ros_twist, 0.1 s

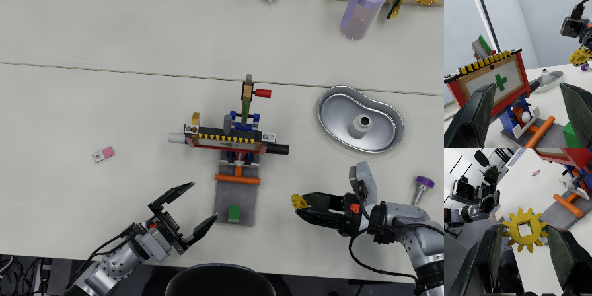R 217 -128 125, 18 97 -16, 66 -24 -72, 40. L 210 43 142, 57 -77 29, -68 -64 -34, 61. Camera 68 2 925, 29 1 -96, 5 -100 0

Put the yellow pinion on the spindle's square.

right_twist: {linear: {x: 0.011, y: 0.060, z: 0.025}, angular: {x: 0.11, y: 0.06, z: 0.04}}
right_gripper: {position: 0.000}
left_twist: {linear: {x: 0.000, y: -0.026, z: 0.004}, angular: {x: 0.03, y: -0.13, z: 0.02}}
left_gripper: {position: 0.061}
